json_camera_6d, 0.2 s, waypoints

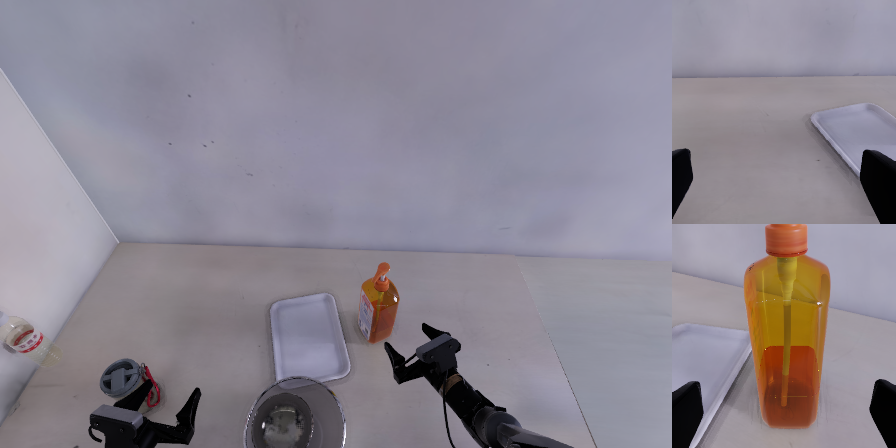R 165 262 775, -44 -40 80, 89 -31 34, 100. L -324 332 665, 19 -50 84, 98 10 -16, 100. Camera 905, 0 -71 -71
{"right": {"position": [0.165, 0.262, 0.775], "rotation": [-0.109, -0.863, -0.493, 0.890, -0.306, 0.339], "gripper": 0.100}, "left": {"position": [-0.324, 0.332, 0.665], "rotation": [0.005, -0.857, -0.515, 0.982, 0.100, -0.158], "gripper": 0.100}}

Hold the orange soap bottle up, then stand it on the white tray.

{"right": {"position": [0.148, 0.246, 0.808], "rotation": [-0.111, -0.860, -0.498, 0.904, -0.295, 0.309], "gripper": 0.100}, "left": {"position": [-0.324, 0.332, 0.665], "rotation": [0.004, -0.857, -0.515, 0.982, 0.100, -0.158], "gripper": 0.100}}
